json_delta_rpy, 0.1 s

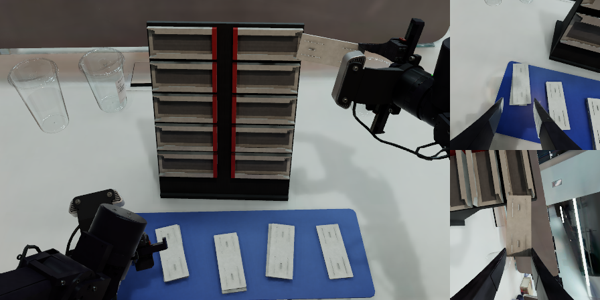R 552 -203 274, 88 43 -23, 33 -18 93, 38. L 351 190 58, 65 13 -75, 23 -97 4, 53. Camera 8 10 708, 64 0 -77, -1 -100 -1

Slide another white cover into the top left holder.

{"right": {"position": {"x": 0.6, "y": 2.0, "z": -0.8}, "rotation": {"roll": -0.2, "pitch": 0.1, "yaw": -0.2}, "grip": 0.31}, "left": {"position": {"x": 1.0, "y": -1.9, "z": -4.8}, "rotation": {"roll": -0.1, "pitch": 2.1, "yaw": 0.4}, "grip": 0.59}}
